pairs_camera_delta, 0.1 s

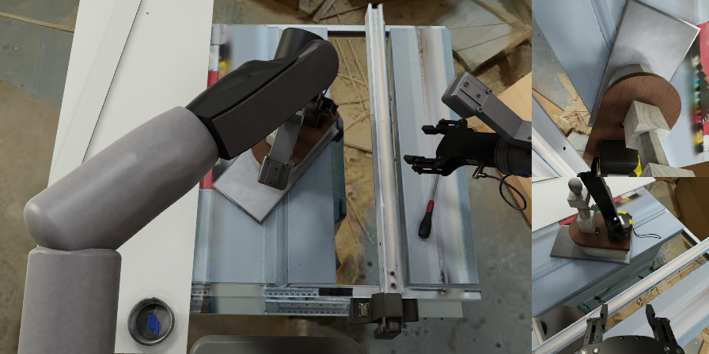R 248 -51 815, -55 -11 83, 56 -78 27, 53. L 70 -126 900, 11 2 99, -95 -31 11, 67. Camera 909, 0 -33 -95

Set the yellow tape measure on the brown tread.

R: position x=+0 y=+0 z=+0 rotation rx=+0.0 ry=+0.1 rz=-0.1 grip=+17 | L: position x=+1 y=+0 z=+0 rotation rx=-0.3 ry=-0.4 rz=+0.1 grip=+3
